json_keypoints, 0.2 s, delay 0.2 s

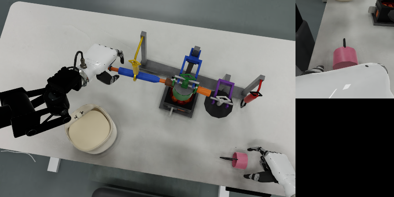R 270 -329 34, 4 85 -53, 100 -5 1, 71, tips -43 112 188, -38 194 193, -48 131 147, -67 136 137, -87 143 130. L 480 114 123, 9 -51 -85, 97 -15 19, 38, tips 17 106 196, 16 176 199, 28 130 154, 49 134 149, 71 139 144. Camera 182 -23 967, 25 4 -97, 16 -99 0
{"right": {"points": [265.3, -430.8, 97.1, 224.8, -327.0, 33.4, 316.1, -331.2, 34.1], "thumb": [-42.7, 111.5, 187.6], "index": [-37.9, 193.8, 193.0], "middle": [-47.6, 131.2, 147.2], "ring": [-67.3, 135.6, 137.0], "little": [-87.4, 143.1, 129.5]}, "left": {"points": [469.4, 175.1, 225.9, 508.2, 109.2, 128.9, 452.0, 118.1, 117.8], "thumb": [17.3, 105.7, 195.8], "index": [16.2, 176.3, 199.5], "middle": [27.7, 129.7, 154.0], "ring": [49.1, 133.5, 148.5], "little": [70.7, 138.8, 144.4]}}

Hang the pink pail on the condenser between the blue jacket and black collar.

{"right": {"points": [267.1, -410.7, 87.7, 245.8, -307.5, 24.2, 300.1, -310.0, 25.1], "thumb": [-42.6, 119.1, 186.6], "index": [-40.2, 186.4, 194.8]}, "left": {"points": [430.5, 181.1, 259.4, 456.3, 91.2, 177.6, 396.1, 109.8, 163.6], "thumb": [17.3, 106.4, 195.8], "index": [16.3, 175.6, 199.5]}}
